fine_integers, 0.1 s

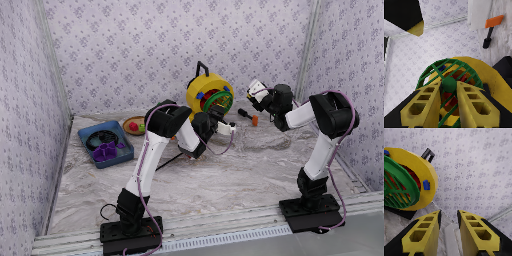R 425 -214 253, 97 26 1, 19 -72 66, 26. L 420 -83 176, 79 -60 13, 21 5 -98, 22. Camera -735 226 941, 80 -13 -58, -16 -99 0
42536,-21439,25295,17687,9556,19708,2650,41988,-8271,17569,-6179,15519,-16325,2240

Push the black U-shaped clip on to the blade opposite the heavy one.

42104,-21054,25459,17552,9784,19821,2730,43280,-7638,17445,-6229,15502,-16301,0
